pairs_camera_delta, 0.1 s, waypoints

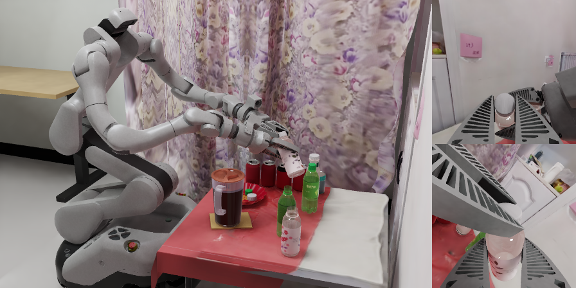R 284 36 1824, 89 34 30, 42 -36 -83, 74. L 250 -40 1838, 57 38 -73, -82 20 -53, 42. Camera 930, 0 -94 -34

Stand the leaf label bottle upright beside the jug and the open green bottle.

R: position x=+3 y=-3 z=-5 rotation rx=-3.7 ry=+0.8 rz=-2.4 grip=-30 | L: position x=-1 y=+0 z=-1 rotation rx=-0.1 ry=+0.3 rz=+0.2 grip=+14
